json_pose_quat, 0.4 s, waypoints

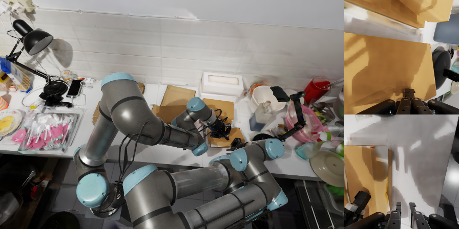R 266 -291 95, 32 27 -91, -94 -3 -34, 16. L 353 -287 90, -13 -67 -73, 17 -74 65, 1. Camera -165 -1 1015, 57 2 -82, 7 -100 2
{"right": {"position": [0.266, -0.291, 0.095], "rotation": [0.214, -0.716, 0.664, -0.028], "gripper": 0.016}, "left": {"position": [0.353, -0.287, 0.090], "rotation": [0.355, 0.929, 0.054, -0.092], "gripper": 0.001}}

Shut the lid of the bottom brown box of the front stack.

{"left": {"position": [0.335, -0.288, 0.068], "rotation": [0.353, 0.928, 0.054, -0.102], "gripper": 0.000}}
